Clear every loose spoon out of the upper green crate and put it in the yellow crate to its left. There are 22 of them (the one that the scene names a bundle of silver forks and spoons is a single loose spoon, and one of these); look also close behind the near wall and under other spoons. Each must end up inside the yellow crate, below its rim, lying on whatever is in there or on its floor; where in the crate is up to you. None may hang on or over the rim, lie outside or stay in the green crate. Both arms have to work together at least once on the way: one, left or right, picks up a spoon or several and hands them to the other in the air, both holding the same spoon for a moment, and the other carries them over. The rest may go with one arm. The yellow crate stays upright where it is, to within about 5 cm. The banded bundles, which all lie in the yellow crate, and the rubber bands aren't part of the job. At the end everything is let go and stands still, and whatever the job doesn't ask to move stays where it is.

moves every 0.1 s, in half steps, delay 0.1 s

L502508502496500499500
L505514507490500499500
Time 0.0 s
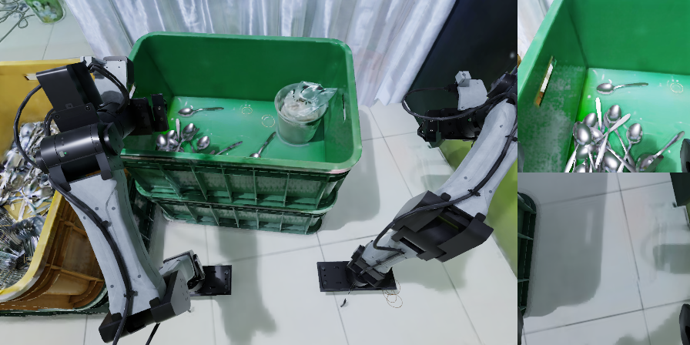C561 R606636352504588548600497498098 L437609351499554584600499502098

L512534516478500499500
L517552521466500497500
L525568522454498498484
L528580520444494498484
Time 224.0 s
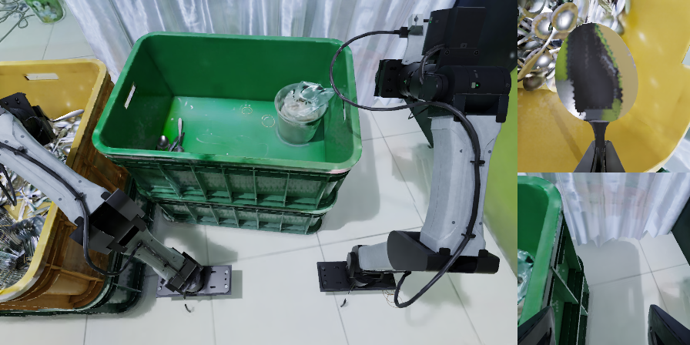C561 R568606366507561579600499493059 L381622349482577561462438568005

L423632520484488498496
L431622521488490502496
L434604525493492507496
L436592528494494511496
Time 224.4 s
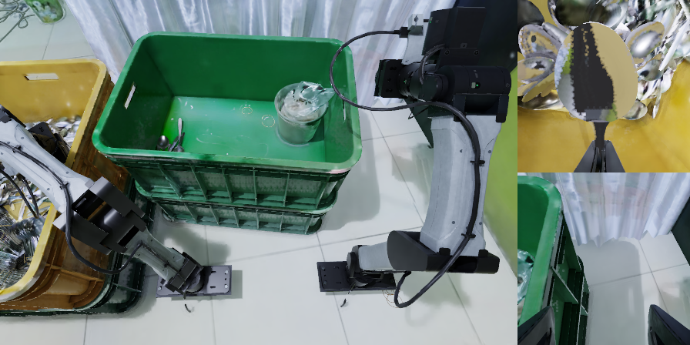C561 R568606366507561579600499493059 L380648347495590544449460576004

L435578532498494514496
L437574534500496514496
L439556534502496514496
L441540534506498517496
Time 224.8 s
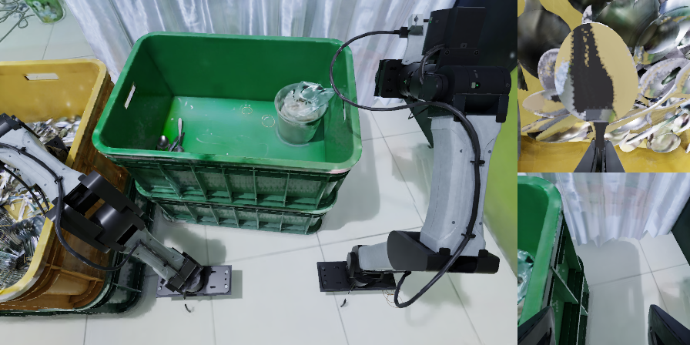C561 R568606366507561579600499493059 L380661346500593536445470578004

L441522534507498519496
L445512533509498521496
L447506531511498522496
L447504531511498522496
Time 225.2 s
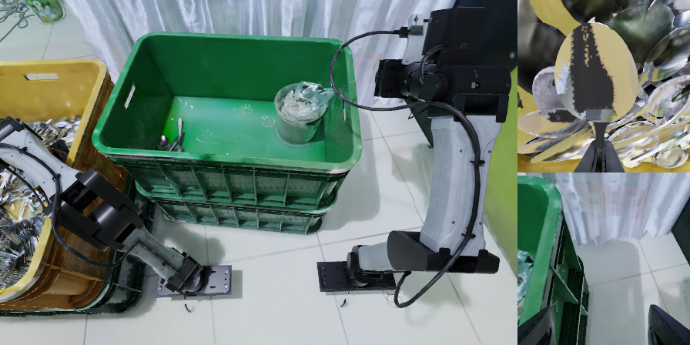C561 R568606366507561579600499493059 L378665347501594535445471578004

L448502529511498520496
L447500531511500522496
L452500530511500520496
L456500526510500517496
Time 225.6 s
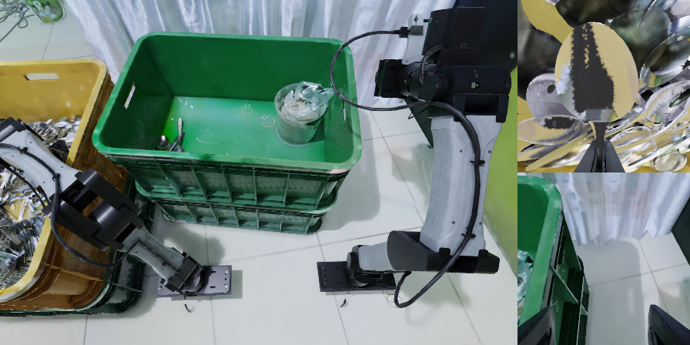C561 R568606366507561579600499493059 L377666347499594535445470578004

L465496521510500515496
L474494517509500511496
L480494511507500509496
L489496509503500505496
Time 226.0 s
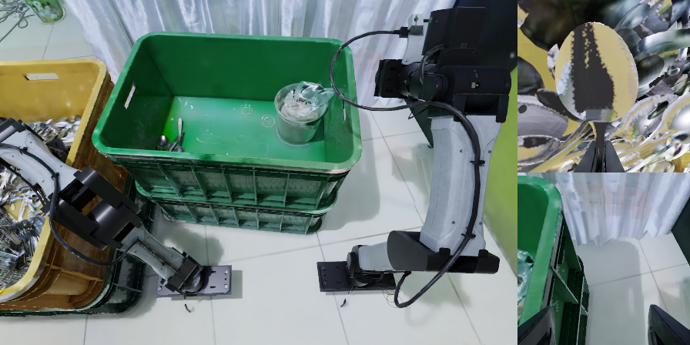C561 R568606366507561579600499493059 L373666350493592538446464577004

L495498505
hold
hold
hold
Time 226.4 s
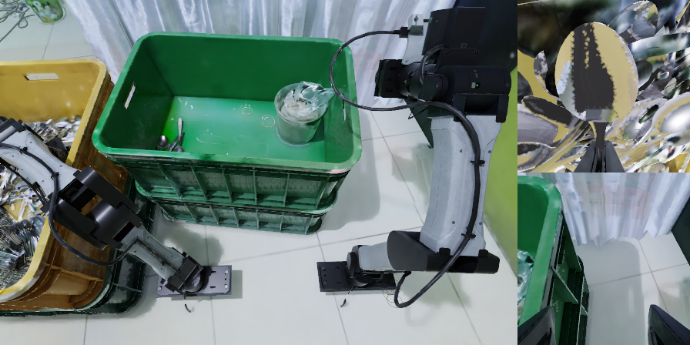C561 R568606366507561579600499493059 L372666350493592539447464576004

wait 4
L500496500
hold
hold
hold
L500500498500500500518
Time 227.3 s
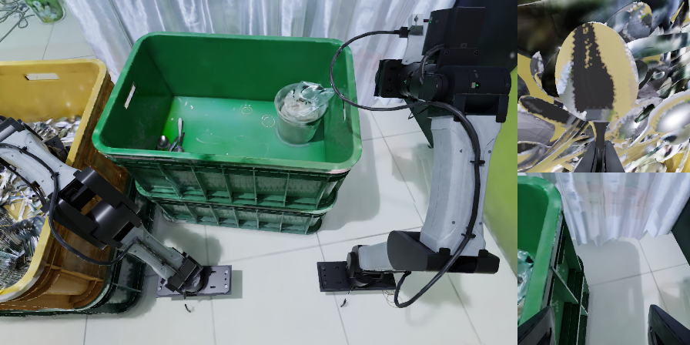C561 R568606366507561579600499493059 L372665351492592539447463576004

L500500498500500500518
L502500498500500500514
hold
hold
